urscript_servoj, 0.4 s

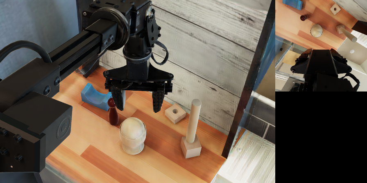R joints 13 21 -2 -3 75 -18, 343 65 170, -7 -10 -99, 53 -85 4, 47. Camera 37 -170 672, 50 38 -78, 61 -79 0
servoj([0.2247, 0.3700, -0.0324, -0.0547, 1.3156, -0.3133])
rq_move(39)

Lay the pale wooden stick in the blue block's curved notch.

servoj([0.2602, 0.4776, -0.1863, -0.2302, 1.4656, -0.4650])
rq_move(45)
